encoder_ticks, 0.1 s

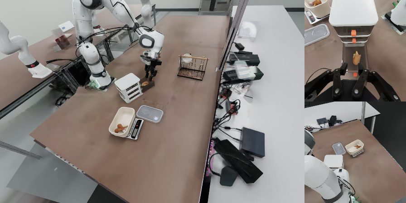R joints 61 21 -38 -128 -2 125 144, 436 122 71, -21 -35 -91, -87 49 1, 37. Camera 880 -602 744, -34 56 -76, 91 41 -10
2738,2290,1614,595,2022,3470,3684,37

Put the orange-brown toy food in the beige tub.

2750,2216,1591,500,1983,3555,3682,38
